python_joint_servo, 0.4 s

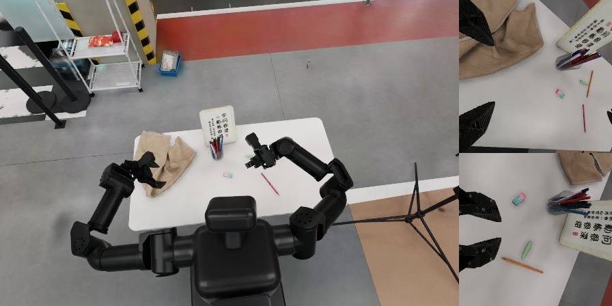R joints -59 -47 55 -105 -123 66 -62, 465 -145 169, 37 17 -91, 44 -90 1, 31. L joints -18 71 -18 -109 25 37 -61, 445 312 169, 22 -53 -82, -93 -38 0, 95. Camera -156 10 1437, 48 -3 -88, -11 -99 -2
right.servo_j([-1.024, -0.822, 0.954, -1.833, -2.143, 1.154, -1.079])
right.gripper.move(0.031)
left.servo_j([-0.321, 1.235, -0.315, -1.900, 0.433, 0.646, -1.058])
left.gripper.move(0.095)

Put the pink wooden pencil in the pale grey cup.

right.servo_j([-1.212, -0.764, 1.185, -1.439, -2.424, 1.428, -1.192])
right.gripper.move(0.032)
